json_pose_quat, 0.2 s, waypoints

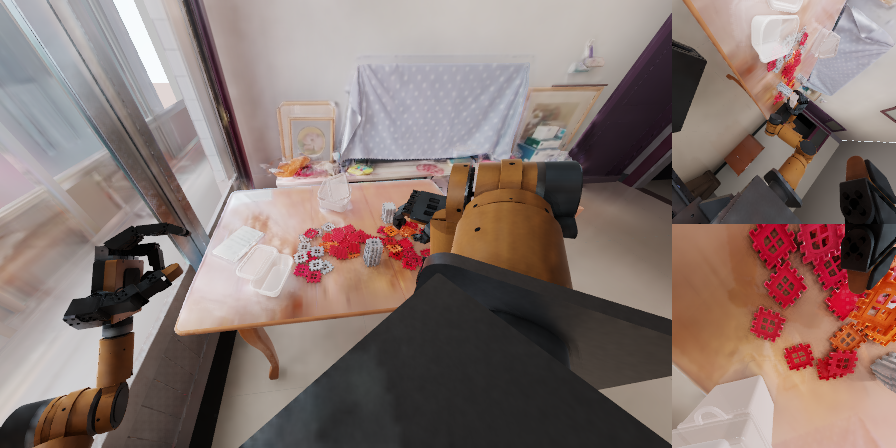R 409 -670 73, 11 -8 -99, -96 24 -12, 50, tips -93 -73 149, -110 -131 149, -80 -143 149, -38 -90 42, -19 -109 35. L 523 40 328, -39 -92 2, 92 -39 10, 69, tips -93 70 152, -117 143 154, -92 160 151, -37 91 42, -18 109 35. Base. Head -38 42. Camera 79 -39 685, 59 -46 -66, -61 -79 0
{"right": {"position": [0.409, -0.670, 0.073], "rotation": [0.018, -0.613, 0.787, -0.063], "gripper": 0.050, "thumb": [-0.093, -0.073, 0.149], "index": [-0.110, -0.131, 0.149], "middle": [-0.080, -0.143, 0.149], "ring": [-0.038, -0.090, 0.042], "little": [-0.019, -0.109, 0.035]}, "left": {"position": [0.523, 0.040, 0.328], "rotation": [0.423, 0.601, 0.358, -0.576], "gripper": 0.069, "thumb": [-0.093, 0.070, 0.152], "index": [-0.117, 0.143, 0.154], "middle": [-0.092, 0.160, 0.151], "ring": [-0.037, 0.091, 0.042], "little": [-0.018, 0.109, 0.035]}, "base": [0.000, 0.000, 0.000], "head": [-0.662, 0.733]}

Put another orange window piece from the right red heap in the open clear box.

{"right": {"position": [0.410, -0.668, 0.085], "rotation": [0.017, -0.612, 0.788, -0.061], "gripper": 0.049, "thumb": [-0.094, -0.073, 0.150], "index": [-0.110, -0.131, 0.148], "middle": [-0.081, -0.144, 0.149], "ring": [-0.038, -0.091, 0.042], "little": [-0.019, -0.109, 0.034]}, "left": {"position": [0.523, 0.040, 0.329], "rotation": [0.424, 0.600, 0.357, -0.577], "gripper": 0.068, "index": [-0.118, 0.143, 0.154], "middle": [-0.093, 0.161, 0.151], "little": [-0.019, 0.109, 0.034]}, "head": [-0.658, 0.733]}
